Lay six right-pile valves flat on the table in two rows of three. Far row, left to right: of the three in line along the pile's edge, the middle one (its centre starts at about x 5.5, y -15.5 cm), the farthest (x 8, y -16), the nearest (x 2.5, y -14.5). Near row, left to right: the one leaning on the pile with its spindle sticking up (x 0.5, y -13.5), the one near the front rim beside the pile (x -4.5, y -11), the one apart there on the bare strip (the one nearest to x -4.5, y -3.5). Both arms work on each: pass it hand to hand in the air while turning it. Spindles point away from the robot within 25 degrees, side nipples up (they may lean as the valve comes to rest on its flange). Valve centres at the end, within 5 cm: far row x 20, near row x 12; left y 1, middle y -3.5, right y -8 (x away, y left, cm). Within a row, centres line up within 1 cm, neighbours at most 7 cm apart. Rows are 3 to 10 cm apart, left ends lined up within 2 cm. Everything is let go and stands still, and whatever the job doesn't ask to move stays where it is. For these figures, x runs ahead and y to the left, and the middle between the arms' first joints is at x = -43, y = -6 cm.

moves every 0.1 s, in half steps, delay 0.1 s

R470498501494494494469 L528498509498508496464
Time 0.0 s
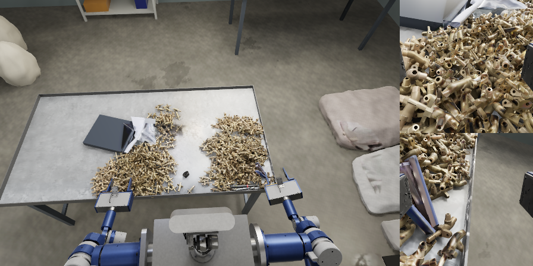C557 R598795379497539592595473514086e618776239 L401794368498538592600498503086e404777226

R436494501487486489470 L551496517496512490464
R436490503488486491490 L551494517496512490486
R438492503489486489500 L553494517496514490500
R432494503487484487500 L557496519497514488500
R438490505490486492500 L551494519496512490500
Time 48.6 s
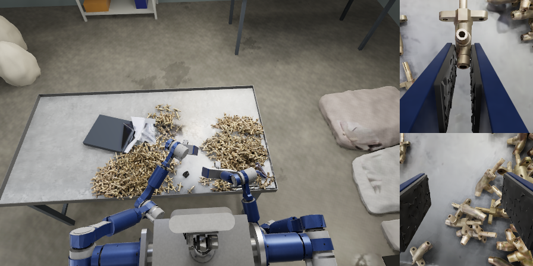C557 R514799384471580552595530506056e567782298 L485806415521591537597486479009e442760325

R511502481521486473500 L483514525509476520492
R511502481519486473500 L485518523509476514492
R511502481519486473500 L489524515506480508492
R513504481519488471500 L494532510504482502492
R509502482515490475500 L496536506502488500492
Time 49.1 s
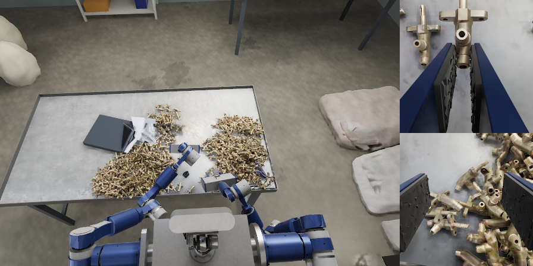C557 R517799379484575565598503522056e575785295 L481811421500589545600500500009e446757326

R507502486513490479500 L500534502
R507502488511492483500 L500526500500498500492
R504502494504496490500e500502490 L500514500
R506504494507496486500e500502490 L500506500
R508508492511494479500
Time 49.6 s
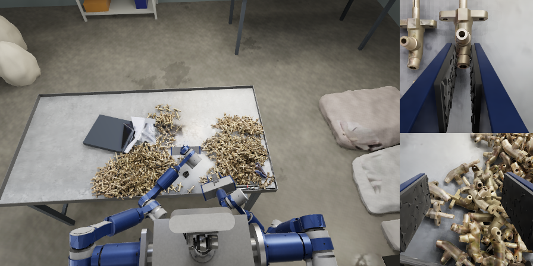C557 R519799376491570571595483528056e578786294 L481817422498589546600500504009e446757326

R504508500509494484500
R502508506502498494500
R502508506
R500508506502498498500
R500508508
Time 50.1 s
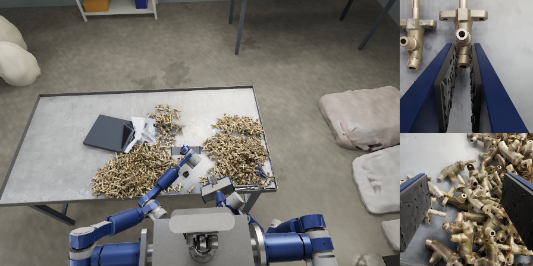C557 R519801376495567574592474530056e579786294 L481817422498589546600500504009e446757326

R502508508502500496500
R502504504
hold
hold
hold
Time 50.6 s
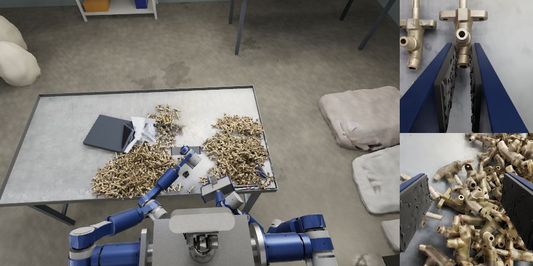C557 R520803377496566575591472530056e580786294 L481817422498589546600500504009e446758326

hold
R500494504497502512494 L500504500
R502488510497506526494 L498510498
R503486512497506530500 L498512496
R504488510497506528500 L500510496
R504488510497508528500 L500506498
R504488508495506528500
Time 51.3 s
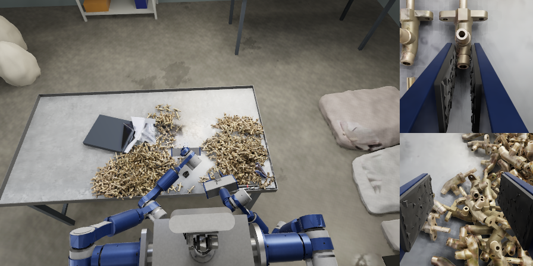C557 R520800379484566573596494526051e584787293 L482819421498589546600500504009e446758325

R504488510495506528500 L500500500500500500515
R504486510495506528500 L500500500500500500515
R504486510493506526500 L500500500500500500505
R502488510493506526500e505502488
R504486510493506528500e505504488 L496474500
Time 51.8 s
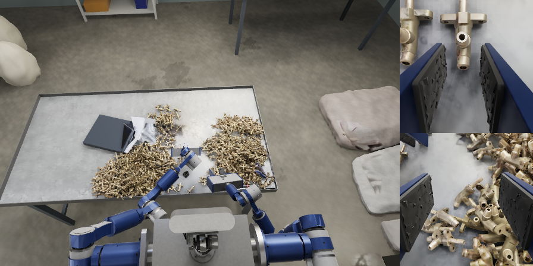C557 R520796382471564571596521520051e588788291 L482819421498589546600500504024e446759325

R504486508491506528500 L490448500
R502486510491506528500 L492450492498506496500
R504486510491506528500 L499458486498514494500
R504488510489504525500 L509478474498522492500
R502488510489504525500 L520490469499528488500
